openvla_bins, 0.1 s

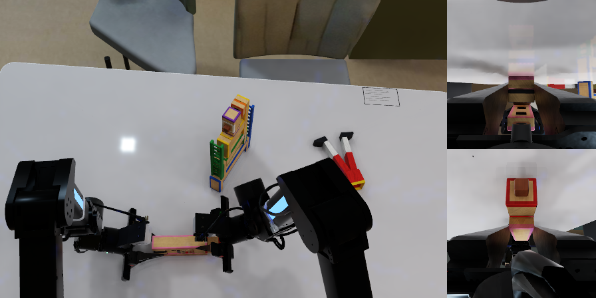R -51 214 986, -76 35 55, 3 86 -50, 31. L -156 240 1026, 86 25 44, -1 -86 51, 31. Camera 1023, 1 -50 -86

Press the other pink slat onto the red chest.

128 129 128 132 132 125 0 128 128 128 129 128 129 0
